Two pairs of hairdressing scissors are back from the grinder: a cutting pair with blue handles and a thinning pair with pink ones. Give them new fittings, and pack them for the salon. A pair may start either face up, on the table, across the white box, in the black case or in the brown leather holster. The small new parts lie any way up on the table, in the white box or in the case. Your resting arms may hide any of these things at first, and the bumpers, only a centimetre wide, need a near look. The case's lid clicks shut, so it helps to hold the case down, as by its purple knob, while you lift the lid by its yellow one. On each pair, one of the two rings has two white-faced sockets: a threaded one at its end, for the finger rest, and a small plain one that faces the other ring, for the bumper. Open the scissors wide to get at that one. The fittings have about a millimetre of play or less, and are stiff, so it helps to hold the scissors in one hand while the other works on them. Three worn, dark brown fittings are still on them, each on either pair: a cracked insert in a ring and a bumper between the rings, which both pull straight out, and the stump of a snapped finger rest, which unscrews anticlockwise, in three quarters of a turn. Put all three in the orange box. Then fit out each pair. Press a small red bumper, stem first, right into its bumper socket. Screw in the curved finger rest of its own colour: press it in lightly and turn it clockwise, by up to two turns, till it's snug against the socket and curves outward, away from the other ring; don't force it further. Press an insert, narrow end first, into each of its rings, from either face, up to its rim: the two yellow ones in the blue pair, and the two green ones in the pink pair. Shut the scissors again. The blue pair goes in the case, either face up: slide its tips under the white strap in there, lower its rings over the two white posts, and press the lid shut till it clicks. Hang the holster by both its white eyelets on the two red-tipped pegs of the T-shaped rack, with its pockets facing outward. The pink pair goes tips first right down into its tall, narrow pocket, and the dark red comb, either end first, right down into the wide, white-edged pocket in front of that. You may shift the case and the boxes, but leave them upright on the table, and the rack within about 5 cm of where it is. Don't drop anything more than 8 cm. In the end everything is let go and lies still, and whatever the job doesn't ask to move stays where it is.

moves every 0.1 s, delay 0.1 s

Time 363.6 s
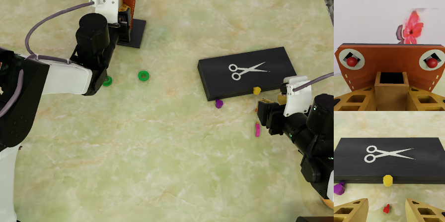C565 R569655332482551584598500521038 L474646395516511598599500483026

L500503503
L500504501
L500504500
L500504500
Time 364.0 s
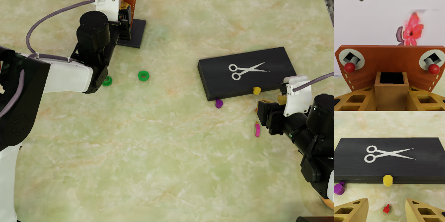C565 R569655332482551584598500521038 L474646397517511598599500483026

L500503500
L500503500
L500502500
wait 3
L499501500
L499503500
L499502500
hold
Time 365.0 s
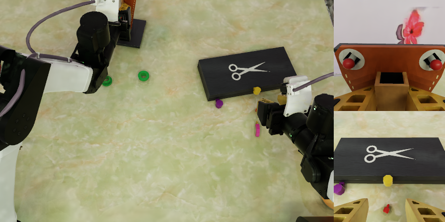C565 R569655332482551584598500521038 L474647397517512598599500483026

L500500499500500500514
L500500499500500500514
L500500499500500500512
hold
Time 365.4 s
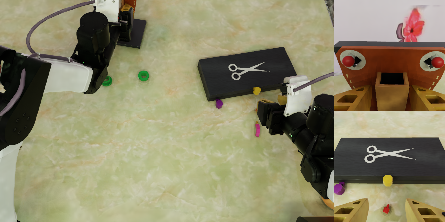C565 R569655332482551584598500521038 L474647397517512598599500483038

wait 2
L498499487
L496498476
L495498469
L497486476503500499500
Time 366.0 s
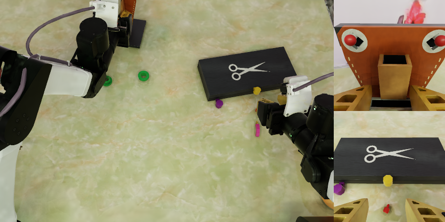C565 R569655332482551584598500521038 L473651393517515597599500483038

L497481480504499499500
L499478482505499499500
L499477480505500499500
L501473482506500498500
